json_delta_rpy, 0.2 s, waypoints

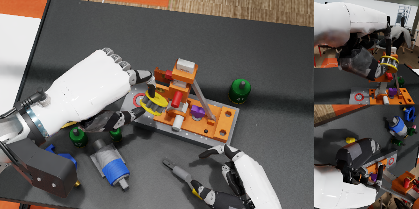R 269 -79 120, 20 89 -41, 97 -14 17, 38, tips 11 76 184, 0 130 183, -11 82 116, -28 85 117, -46 87 119. L 330 16 228, 23 -66 -71, -67 43 -61, 21, tips 6 -83 183, -4 -122 179, -16 -84 118, -33 -83 117, -51 -87 118. Camera 93 -33 765, 40 6 -91, 14 -99 0

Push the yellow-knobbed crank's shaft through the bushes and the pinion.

{"right": {"position": {"x": -10.8, "y": -4.5, "z": -39.9}, "rotation": {"roll": 0.6, "pitch": 0.8, "yaw": -18.1}, "grip": 0.37, "thumb": {"thumb_x": 0.0, "thumb_y": -0.1, "thumb_z": 0.0}, "index": {"index_x": 0.0, "index_y": 0.2, "index_z": 0.0}}, "left": {"position": {"x": 42.0, "y": 10.1, "z": -2.1}, "rotation": {"roll": 10.6, "pitch": 13.5, "yaw": 10.9}, "grip": 0.00, "thumb": {"thumb_x": 0.0, "thumb_y": 0.1, "thumb_z": 0.0}, "index": {"index_x": 0.0, "index_y": 0.1, "index_z": 0.0}, "middle": {"middle_x": 0.0, "middle_y": 0.0, "middle_z": -0.1}}}
